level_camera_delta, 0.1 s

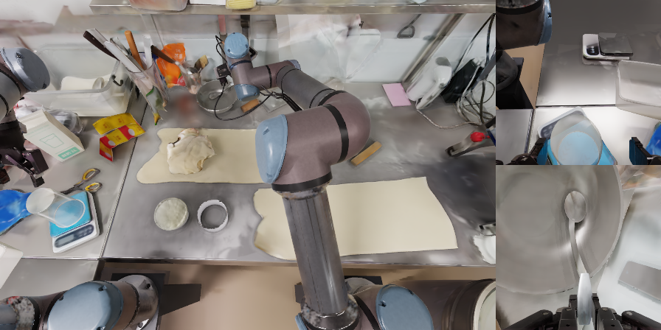R -49 708 786, -3 88 48, -34 -46 82, 18. L -609 552 230, -8 80 -59, -100 -4 8, 87. Camera 781, -1 89 46, 100 1 0

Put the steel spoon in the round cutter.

R500487494500500500483 L500500500500500500501
